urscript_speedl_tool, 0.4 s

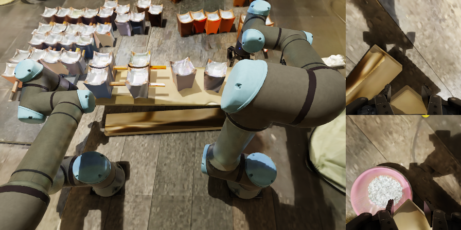R 301 759 688, -2 100 -3, 68 0 -73, 51. L -391 764 494, 23 95 22, -70 0 71, 53. Camera 937, -1 87 49, 100 1 0

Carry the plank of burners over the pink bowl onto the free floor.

speedl(in_tool([0.044, -0.036, -0.004, 0.01, 0.01, 0.01]), a=5) # right
rq_move(204) # right
speedl(in_tool([-0.043, 0.040, 0.014, 0.00, 0.03, 0.01]), a=5) # left
rq_move(204) # left
